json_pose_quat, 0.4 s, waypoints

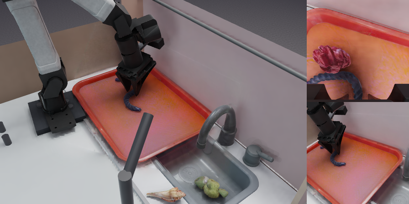R 233 -36 24, 28 11 -95, 39 -92 0, 36. Camera -44 -704 557, 36 69 -63, 88 -47 0
{"arm": {"position": [0.233, -0.036, 0.024], "rotation": [0.029, -0.969, -0.196, -0.148], "gripper": 0.036}}

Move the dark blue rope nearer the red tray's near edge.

{"arm": {"gripper": 0.014}}
